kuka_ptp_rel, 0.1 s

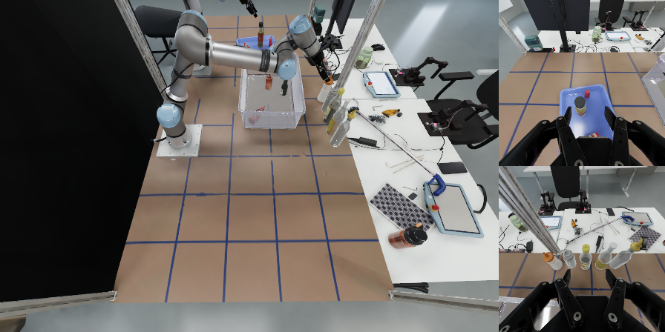R joints 92 -63 73 -140 -91 1, 823 -212 332, 64 0 -77, 1 -100 0, 75. L joints -31 -81 -126 -40 57 52, 476 630 253, 64 1 -76, 1 -100 0, 68. Camera 436 -1116 995, -1 49 -87, 100 0 -1

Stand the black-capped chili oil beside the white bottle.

R: GRIP(75.3)
L: PTP_REL {A1 -0.20, A2 -0.34, A3 -0.05, A4 0.51, A5 0.08, A6 -0.22}
L: GRIP(68.6)
